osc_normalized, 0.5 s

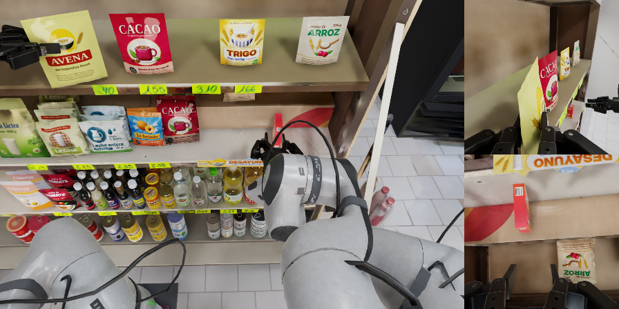R 400 -103 162, 96 -5 -28, 7 99 7, 45. L 427 406 458, 43 -86 -27, -90 -44 0, 22. Camera -197 34 872, 61 -2 -80, -3 -100 0

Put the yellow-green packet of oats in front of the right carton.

[-0.089, -0.083, -0.043, 0.171, 0.218, 0.123, 0.00, -0.296, -0.102, -0.111, 0.000, -0.001, 0.008, 0.99]
